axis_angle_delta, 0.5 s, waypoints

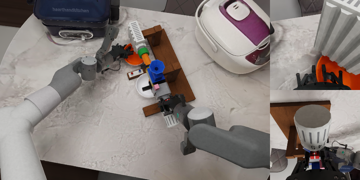R 393 -50 221, 46 25 -86, -48 88 0, 27. L 663 147 46, 74 -43 -52, -40 -90 18, 15. Camera 178 29 949, 30 5 -95, 16 -99 0

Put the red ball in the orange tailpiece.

right position: -1.8 -1.0 3.0; rotation: -0.99 0.03 -0.15 0.4; gripper: 2.5
left position: -7.1 1.7 4.4; rotation: 0.34 -0.30 -0.89 6.6; gripper: 2.0
